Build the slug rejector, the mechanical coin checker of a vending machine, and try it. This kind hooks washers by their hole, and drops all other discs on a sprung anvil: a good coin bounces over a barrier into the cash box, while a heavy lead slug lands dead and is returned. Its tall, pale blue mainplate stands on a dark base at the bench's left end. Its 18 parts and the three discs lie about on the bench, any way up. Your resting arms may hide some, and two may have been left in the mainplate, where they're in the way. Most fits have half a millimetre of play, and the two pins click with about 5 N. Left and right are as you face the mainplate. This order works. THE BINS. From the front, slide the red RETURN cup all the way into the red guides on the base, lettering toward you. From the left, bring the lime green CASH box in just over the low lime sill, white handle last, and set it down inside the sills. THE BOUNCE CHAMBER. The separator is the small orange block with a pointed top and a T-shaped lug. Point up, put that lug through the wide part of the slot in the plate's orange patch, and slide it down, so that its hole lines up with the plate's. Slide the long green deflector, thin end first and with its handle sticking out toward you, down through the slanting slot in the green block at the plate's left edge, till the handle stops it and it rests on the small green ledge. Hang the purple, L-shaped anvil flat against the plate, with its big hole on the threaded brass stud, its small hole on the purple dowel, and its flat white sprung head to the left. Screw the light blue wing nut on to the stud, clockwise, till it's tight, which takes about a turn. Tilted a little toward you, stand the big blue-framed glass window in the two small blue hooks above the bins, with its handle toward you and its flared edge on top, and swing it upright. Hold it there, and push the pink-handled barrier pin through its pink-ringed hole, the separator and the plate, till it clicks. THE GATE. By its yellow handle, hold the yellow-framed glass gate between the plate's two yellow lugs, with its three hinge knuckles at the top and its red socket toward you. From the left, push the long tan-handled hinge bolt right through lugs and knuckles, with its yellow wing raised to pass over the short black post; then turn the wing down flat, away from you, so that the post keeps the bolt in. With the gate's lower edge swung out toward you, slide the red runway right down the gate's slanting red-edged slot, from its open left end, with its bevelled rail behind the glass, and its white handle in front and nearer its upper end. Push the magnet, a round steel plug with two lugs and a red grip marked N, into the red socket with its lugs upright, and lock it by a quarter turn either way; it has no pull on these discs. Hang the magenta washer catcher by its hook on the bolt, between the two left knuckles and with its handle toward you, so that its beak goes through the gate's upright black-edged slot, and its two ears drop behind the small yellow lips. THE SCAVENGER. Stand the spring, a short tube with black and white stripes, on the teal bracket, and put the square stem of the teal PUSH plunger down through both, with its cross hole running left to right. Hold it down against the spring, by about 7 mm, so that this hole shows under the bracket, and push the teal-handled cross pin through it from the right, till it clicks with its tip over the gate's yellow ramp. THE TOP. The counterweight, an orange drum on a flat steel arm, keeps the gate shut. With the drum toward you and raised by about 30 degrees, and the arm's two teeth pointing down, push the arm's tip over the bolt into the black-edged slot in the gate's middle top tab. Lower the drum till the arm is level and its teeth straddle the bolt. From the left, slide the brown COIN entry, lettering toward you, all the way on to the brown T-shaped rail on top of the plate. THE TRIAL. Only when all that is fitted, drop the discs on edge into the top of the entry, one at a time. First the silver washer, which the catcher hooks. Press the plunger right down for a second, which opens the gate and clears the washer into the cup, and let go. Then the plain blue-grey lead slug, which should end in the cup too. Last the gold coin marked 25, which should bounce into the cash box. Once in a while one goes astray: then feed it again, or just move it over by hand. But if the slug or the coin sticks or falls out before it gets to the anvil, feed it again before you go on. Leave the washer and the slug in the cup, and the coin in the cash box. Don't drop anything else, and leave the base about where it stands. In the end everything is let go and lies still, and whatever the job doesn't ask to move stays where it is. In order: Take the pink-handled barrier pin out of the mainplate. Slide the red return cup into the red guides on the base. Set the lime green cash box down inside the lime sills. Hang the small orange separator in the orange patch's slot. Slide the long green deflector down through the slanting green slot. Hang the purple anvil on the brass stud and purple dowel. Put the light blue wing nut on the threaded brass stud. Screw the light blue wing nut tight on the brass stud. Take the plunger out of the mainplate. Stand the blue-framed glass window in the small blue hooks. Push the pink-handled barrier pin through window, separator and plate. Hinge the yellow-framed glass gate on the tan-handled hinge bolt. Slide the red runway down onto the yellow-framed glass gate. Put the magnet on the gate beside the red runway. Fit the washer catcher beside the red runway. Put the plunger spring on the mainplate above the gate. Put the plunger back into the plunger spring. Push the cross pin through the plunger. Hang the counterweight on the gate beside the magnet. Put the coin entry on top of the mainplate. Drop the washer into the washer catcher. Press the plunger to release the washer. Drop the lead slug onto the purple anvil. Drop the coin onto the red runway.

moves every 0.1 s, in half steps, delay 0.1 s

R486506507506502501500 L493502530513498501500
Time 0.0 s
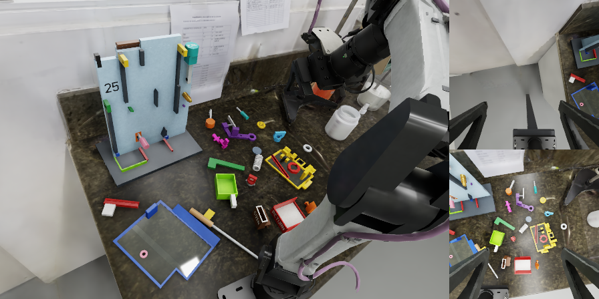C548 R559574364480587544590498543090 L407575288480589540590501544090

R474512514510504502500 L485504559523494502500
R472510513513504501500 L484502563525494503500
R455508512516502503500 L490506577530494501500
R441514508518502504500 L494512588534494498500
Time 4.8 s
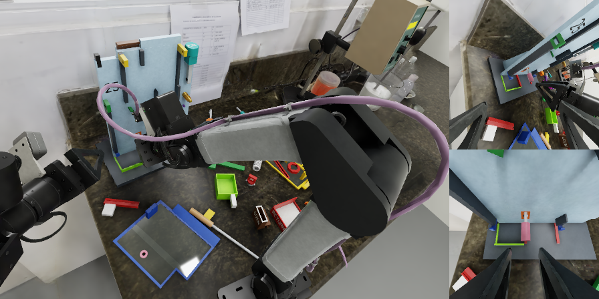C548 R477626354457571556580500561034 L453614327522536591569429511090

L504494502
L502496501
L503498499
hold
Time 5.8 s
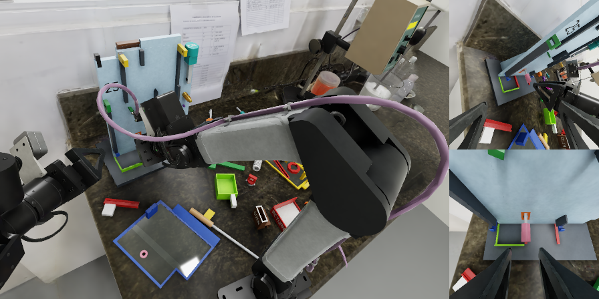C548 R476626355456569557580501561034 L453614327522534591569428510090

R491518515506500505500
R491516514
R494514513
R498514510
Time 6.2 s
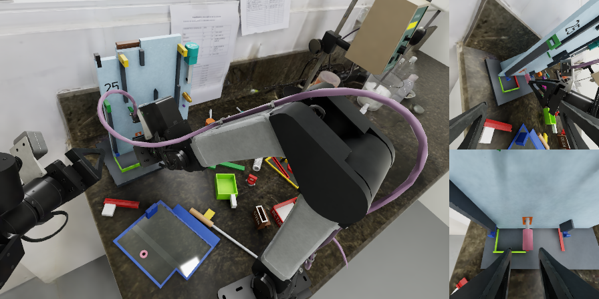C548 R474629357454567558580501561034 L453614327522534591569428510090

R500516509501500498500
R502516510
R502514510
R502506510
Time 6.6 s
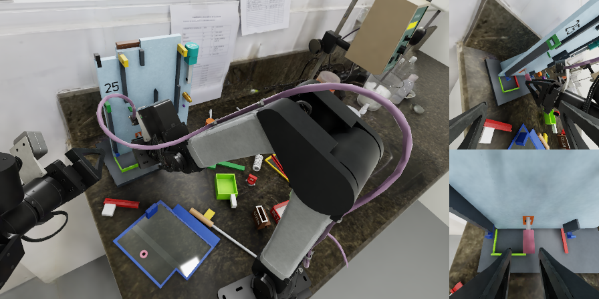C548 R474632357455568558580501561034 L453614327522534591569428510090

R501500507
R501496507
R502496505
R504498506
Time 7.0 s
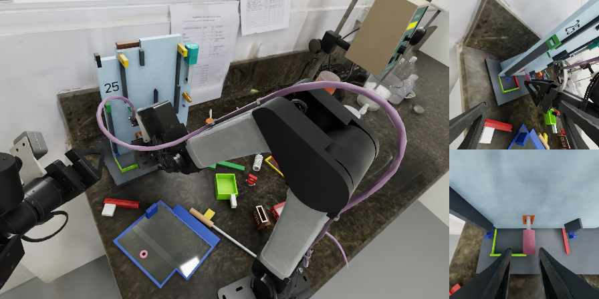C548 R474632357455568558580501561034 L453614327522534591569428510090

R504498506
R503498504
R503500504
hold
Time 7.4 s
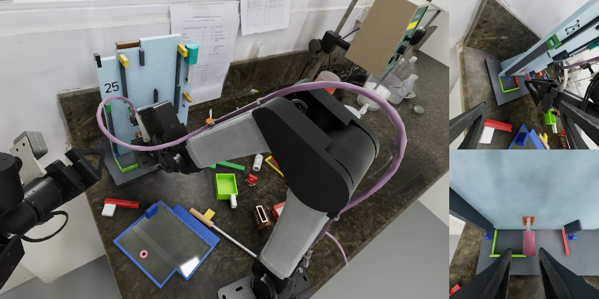C548 R474632358455567558579500561034 L453614327522534591569428510090

hold
R502502501498500499467
R501502498498500499467
R501502498498500499487
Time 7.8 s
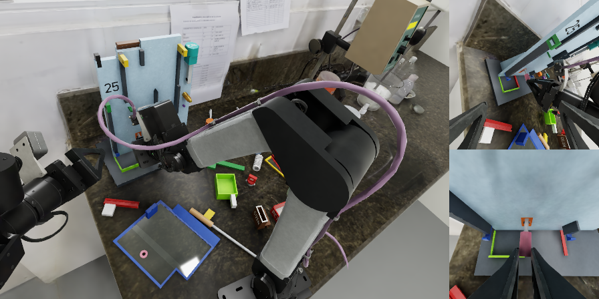C548 R474632358455567559579500561014 L453614327522534591569428510090

R501502498498500499487
R501502498498500499487
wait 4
R503502493
R508502488
R511502485
R512502484
R514502480
R518502475
R500500500500500500490
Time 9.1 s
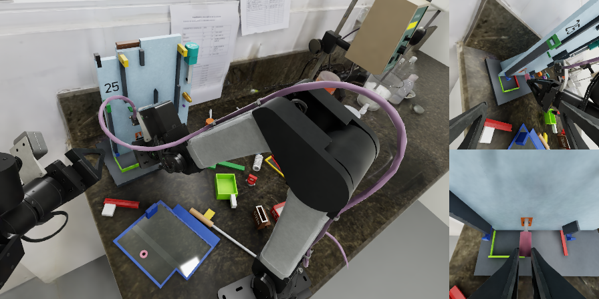C548 R474632358454566559579501561014 L453614327522534591569428510090

R500500500
hold
hold
hold
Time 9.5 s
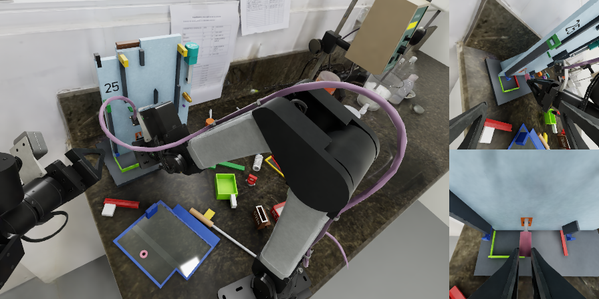C548 R474632358454566559579500561014 L453614327522534591569428510090

R499498497497494496490
R502496501495490496490
R504500495494490495490
R506506492494492495490
R508512488494496493490
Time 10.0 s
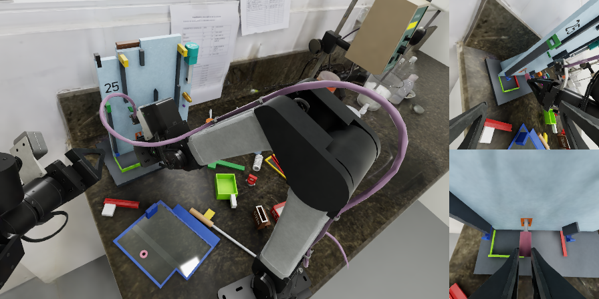C548 R474631359454568557578500563014 L453614327522534591569428510090

R511516485493496492490
R513520482491496491490
R515526478489496490490
R518530475489496490490
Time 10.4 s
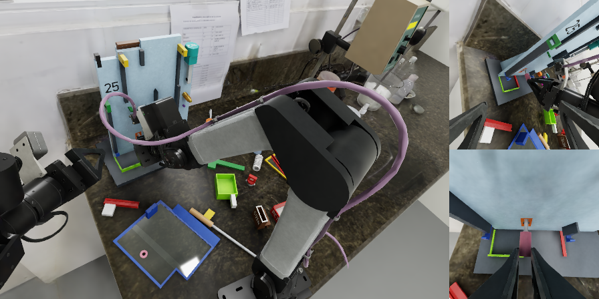C548 R474631359454568557578500563014 L453614327522534591569428510090

R520534472488496488490
R520532472488496488490
R523536469486496487490
R527540466484496486490
R529544463483496483490
R529544463483496483490
R529546461483496483490
R534548461482496483490
R534546461483496483490
R533544462483496485490
R529540463486496487490
R527534466488496488490
R524532467489496490490
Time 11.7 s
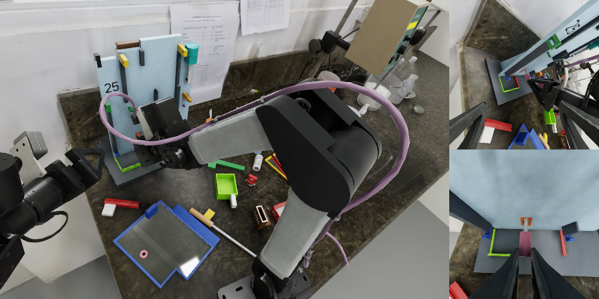C548 R474631358454569557578500563014 L453614327523534591569428510090

R525526470491496491490
R522520473493496492490
R522518473493496492490
R520512472494496495490
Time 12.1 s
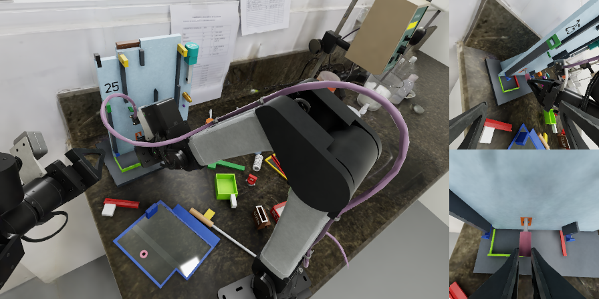C548 R474631358454568557578500563014 L453614327523534591569428510090

R519506474495498496490
R523504471
R525504470497498496490
R524504472
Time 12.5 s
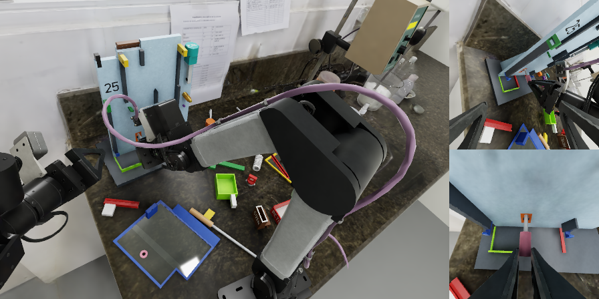C548 R476631356454569556577501563014 L453614327523534591569428510090

R519502474
R518500475500500500490
R517498477
R511494481
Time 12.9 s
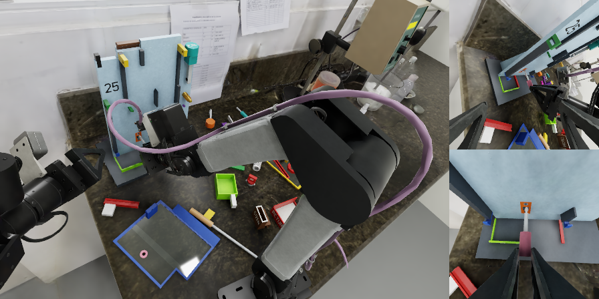C548 R480633353455571554577500564014 L453614327523534591569428510090

R502486490505500504490
R498482495506500505490
R497484496506500505490
R497484496506500505490
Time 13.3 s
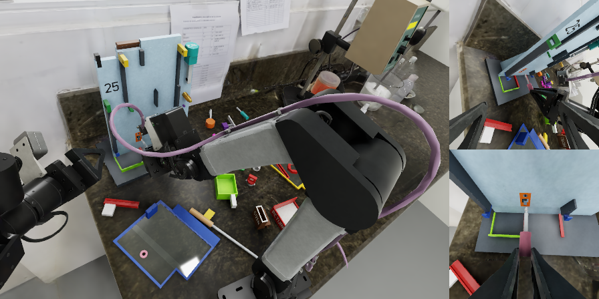C548 R480633352455571554577500564014 L453614327523534591569428510090

R495484497506500505490
R495482497506500505490
R495482502506500505490
R496488503505502504490
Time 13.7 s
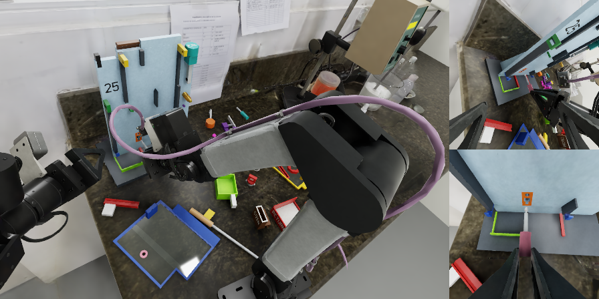C548 R480632351454570554577500564014 L453614327523534591569428510090

R498494504
hold
hold
hold
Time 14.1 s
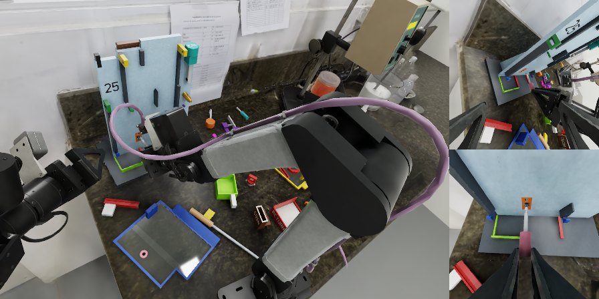C548 R480631352454569556577500564014 L453614327523534591569428510090

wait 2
R519500487496498494490
R537500473493498488490
R559488477488498483490
R571478489487496481490
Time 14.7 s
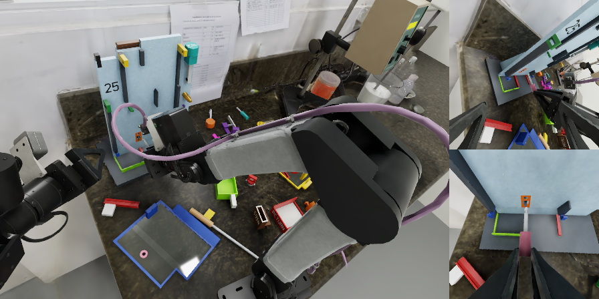C548 R483629349454570555577500564014 L453614327523534591569428510090

R588470510486498478490
R596460525486498478490
R590458529488496483490
R583466526489494486490
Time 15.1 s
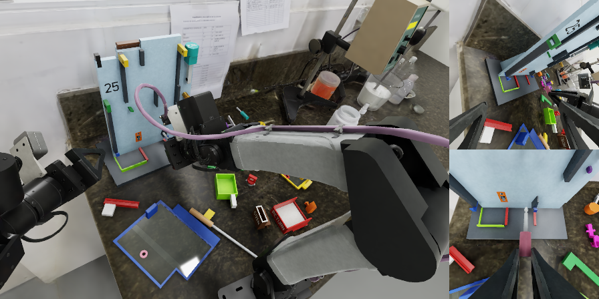C548 R497621355463574556580496559014 L453614327523534591569428510090

R568480514486492487490
R567488512487492490490
R571486513488492492490
R574484517490494493490
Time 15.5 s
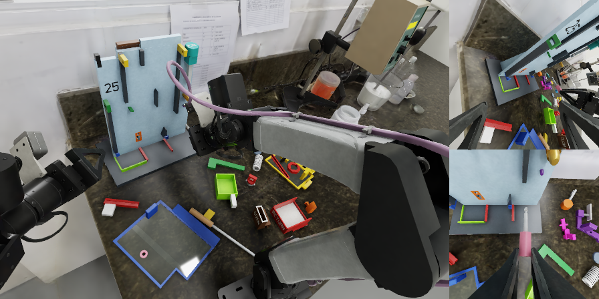C548 R510618360468578554582494558014 L453614327523534591569428510090

R575486515491494496490
R573488514493494497490
R576494511492494498490
R575496509492494498490
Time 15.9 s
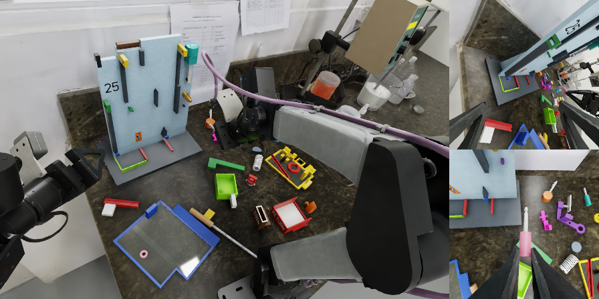C548 R525617364472580553584494554014 L453614327523534591569428510090

R574496506493494501490
R573502503493494501490
R574506497490496502490
R575510495489496504490
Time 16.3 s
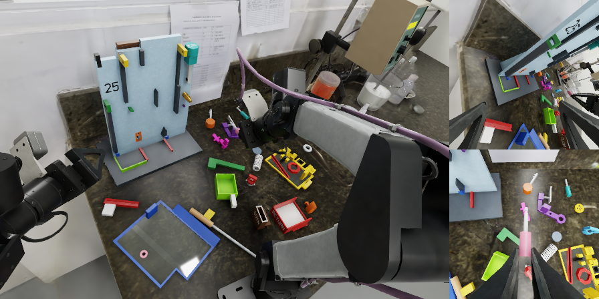C548 R539617366475581553586493550014 L453614327523534591569428510090

R574508493491496505490
R574508488492496507490
R572506483494494508490
R572506483495494511490
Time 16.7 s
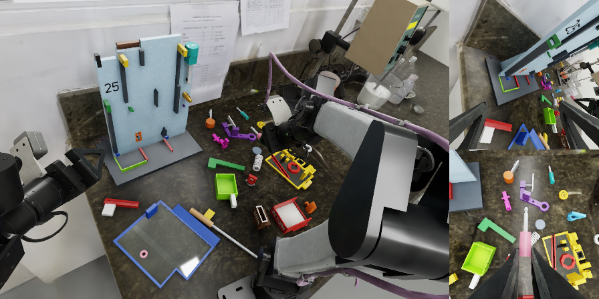C548 R555618365478582553589494546014 L453614327523534591569428510090

R570504478497496512490
R567504474497496512490
R566502471499496513490
R537500482499492511490
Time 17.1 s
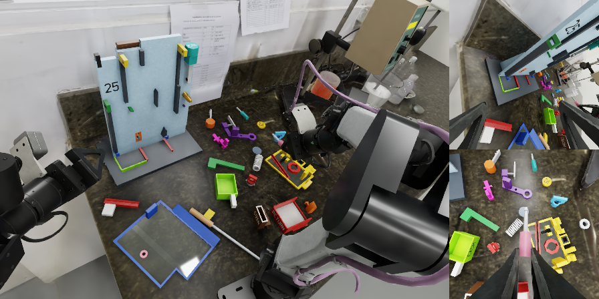C548 R569619362480582554591496541014 L453614327523534591569428510090

R536500479501494512490
R541502473503496512490
R560502466505500513490
R542502476503498512490
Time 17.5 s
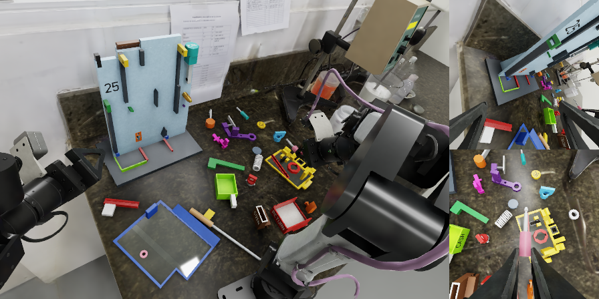C548 R582620357482581556593496536014 L453614327523534591569428510090

R537502478507498512490
R541502475510498511490
R558506465512504512490
R541508473510500511490
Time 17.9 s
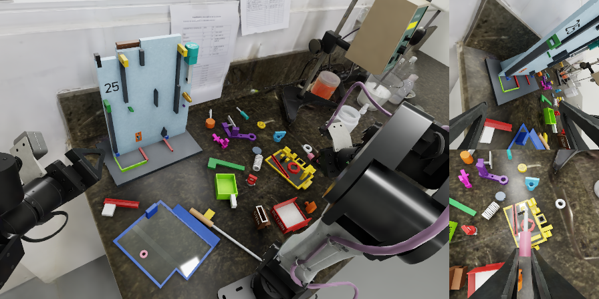C548 R590620353484579560595495532014 L453614327523534591569428510090

R534514474511500510490
R538520471514500509490
R548528463515504509490
R535528468513504510490
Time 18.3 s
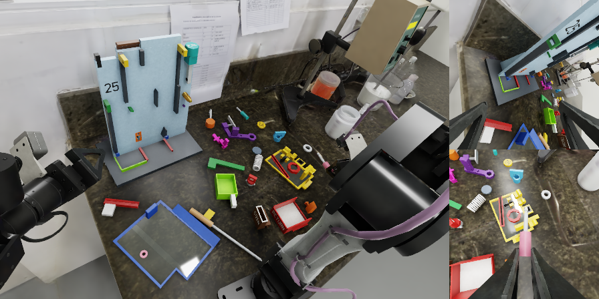C548 R602623347489576564597493525014 L453614327523534591569428510090

R525536470513502510490
R523542469515502509490
R529554463515506509490
R528562460515508509490
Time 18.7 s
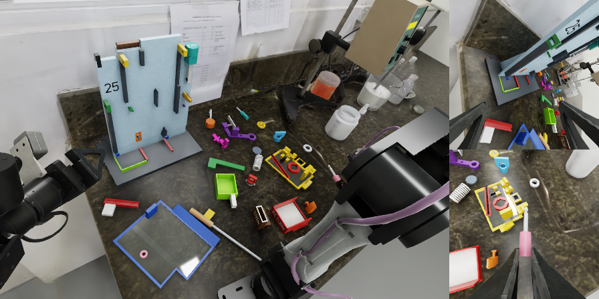C548 R607629342492573568598493520014 L453614327523534591569428510090

R519558469514506509490
R510550478514502509490
R501542487512500508490
R494536493511500510490
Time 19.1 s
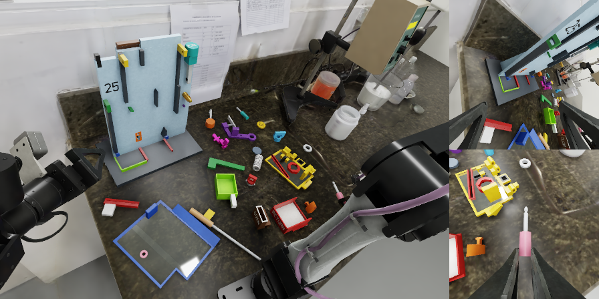C548 R612639337496571570599492514014 L453614327523534591569428510090

R489532495508498511490
R486528496507498512490
R485520495507498512490
R479518497507498514490
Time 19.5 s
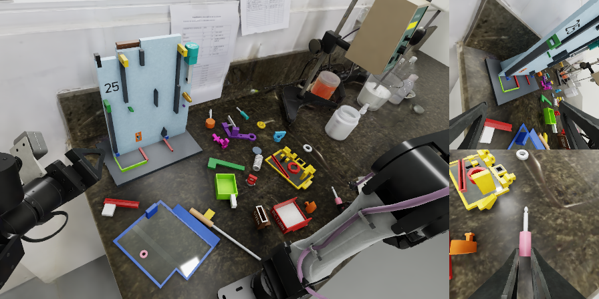C548 R613642336496571570599492513014 L453614327523534591569428510090

R478518496506498516490
R473522496505498518490
R471524495504498520490
R471522495504498520490
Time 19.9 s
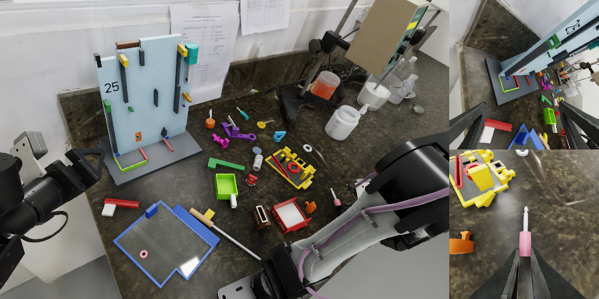C548 R612644336496571570599492513014 L453614327523534591569428510090

R473516496505498518490
R475510497506498516490
R477506498506498516490
R477506498506498516490
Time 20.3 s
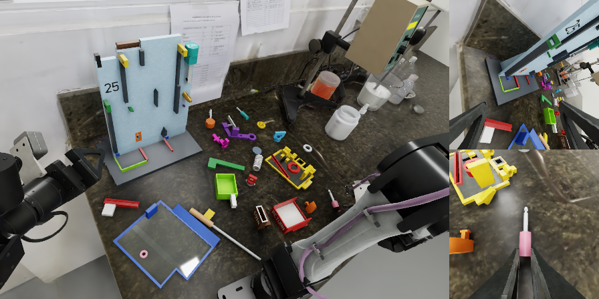C548 R612646336496571570599493513014 L453614327523534591569428510090

R477506498506498516490
R477506498506498516490
R479506497504498515490
R482504496503498512490
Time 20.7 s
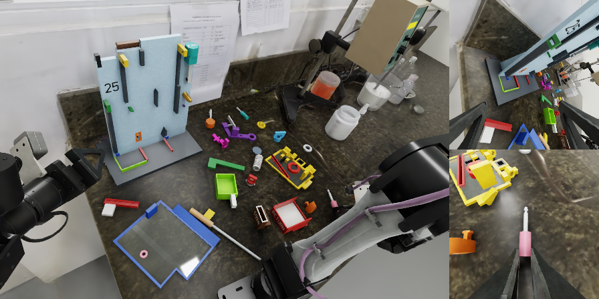C548 R610646336493570571599497513014 L453614327523534591569428510090

R488500497501498507490
R496498500
hold
hold
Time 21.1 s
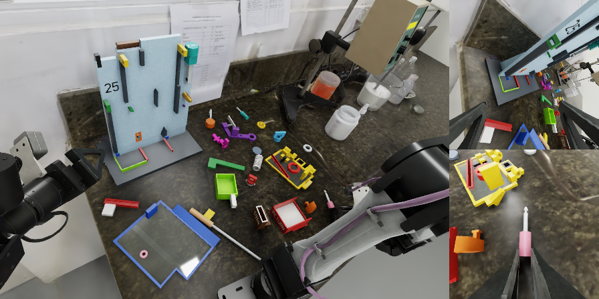C548 R608646335489569572599501514014 L453614327523534591569428510090

R504498502
R504498502
R504498502
R504498502
R504498500
R504498500
R504500500
hold
R502504501
R502506501
R503510499
R503512499
R503516499
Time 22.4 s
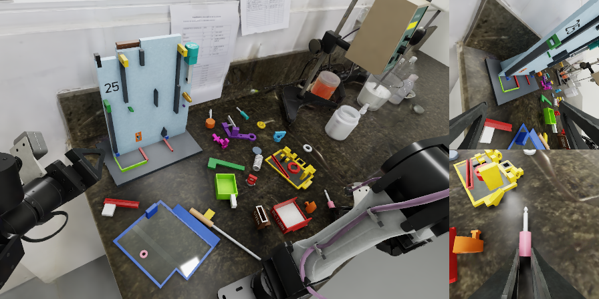C548 R609647336490569572599500514014 L453614327523534591569428510090

R503516499
R503516499
R501516498
R500516500
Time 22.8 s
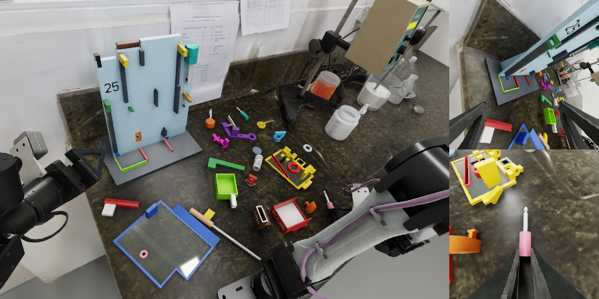C548 R609648336490568572599500514014 L453614327523534591569428510090

R501520498
R500500500500500500490
R500500500
hold
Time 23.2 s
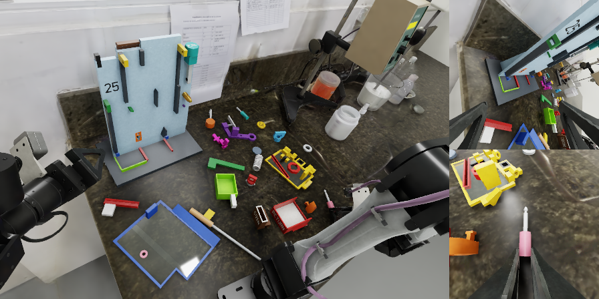C548 R609648336490567573599500515014 L453614327523534591569428510090

hold
R501502498500500500520
R502502496500500500520
R501502498500500500517
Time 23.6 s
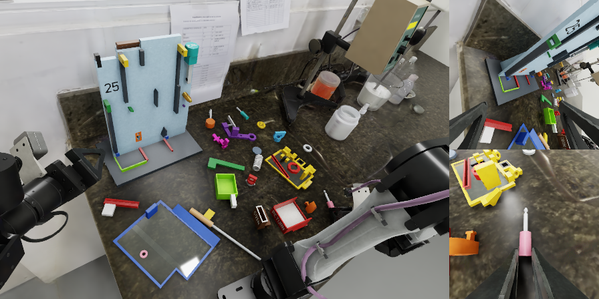C548 R610648336490567573599499515033 L453614327523534591569428510090

hold
hold
hold
R493496490499500502500
R489490481498498504500
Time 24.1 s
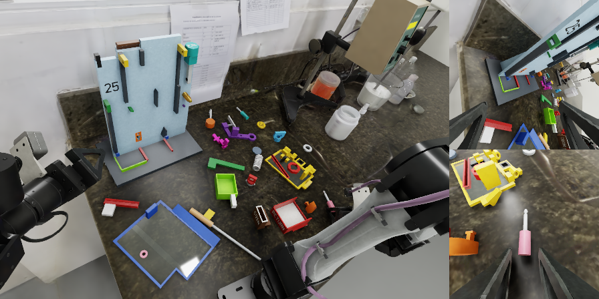C548 R609648336489567573599499515033 L453614327523534591569428510090

R490482473
R494474471
R499462473499500502500
R500458471501500503500
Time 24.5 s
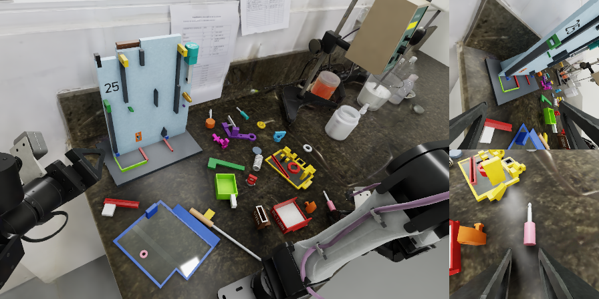C548 R609646332488568572599502515033 L453614327523534591569428510090

R507444481499508506500
R511434490496514509500
R523408517493522510500
R535392538490532511500
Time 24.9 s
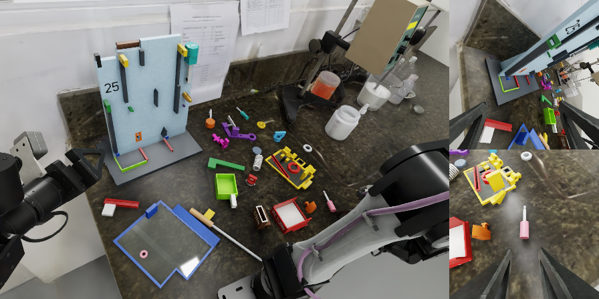C548 R613637330491569572599503510033 L453614327523534591569428510090

R534384551488542512509
R528382553488548512509
R513400539486556511512
R503414528487562509507
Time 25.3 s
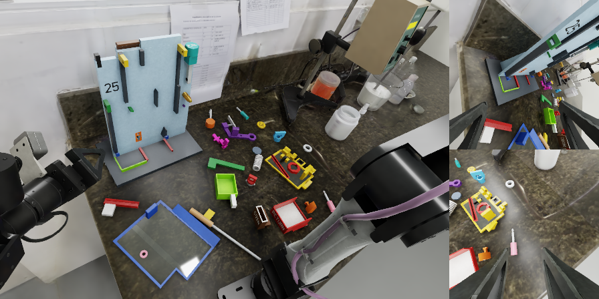C548 R618617340503572570600503493045 L453614327523534591569428510090

R483442512485566508511
R476458500486568507507
R468478487486570507511
R462494478486572507508
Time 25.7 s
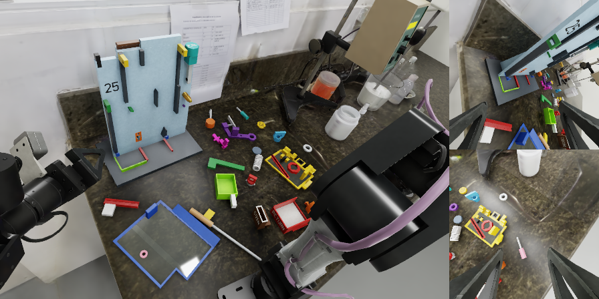C548 R611608343518577562595504468059 L453614327523534591569428510090

R457500473486572507511
R459500470487574505508
R460500468488574501511
R460502463491576500508
